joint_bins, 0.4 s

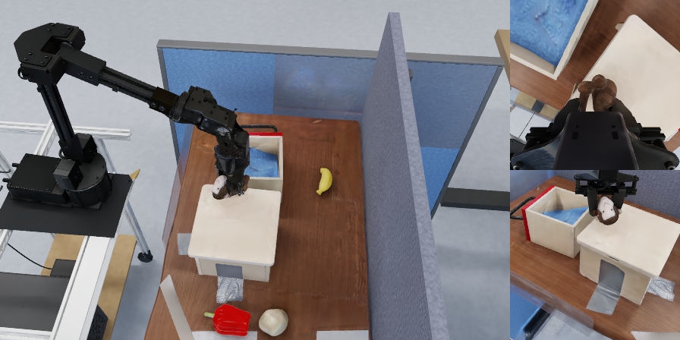R joints -3 3 15 1 70 -40, 303 -13 142, 0 -1 -100, 61 -79 1, 30. Camera 430 -474 834, -10 58 -81, 99 16 -1

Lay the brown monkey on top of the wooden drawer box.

108 142 114 130 130 91 0
